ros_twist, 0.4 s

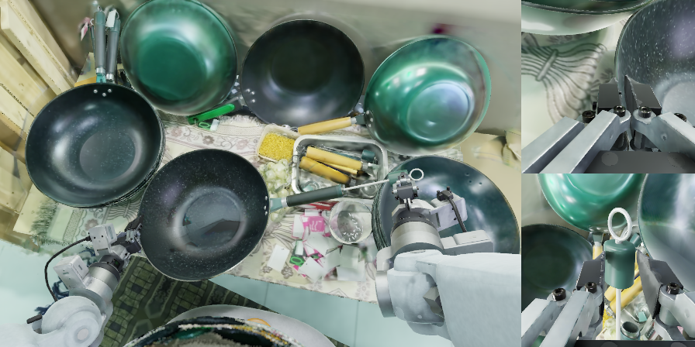R 447 -234 277, 79 -10 -61, -58 -45 -68, 25. L 325 332 70, 84 1 -54, 23 -91 35, 6. Camera 131 -7 939, 39 7 -92, 19 -98 0

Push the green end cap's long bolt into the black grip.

right_twist: {linear: {x: 0.018, y: -0.027, z: -0.033}, angular: {x: 0.00, y: 0.00, z: 0.00}}
right_gripper: {position: 0.009}
left_twist: {linear: {x: 0.000, y: 0.000, z: 0.000}, angular: {x: 0.00, y: 0.00, z: 0.00}}
left_gripper: {position: 0.000}
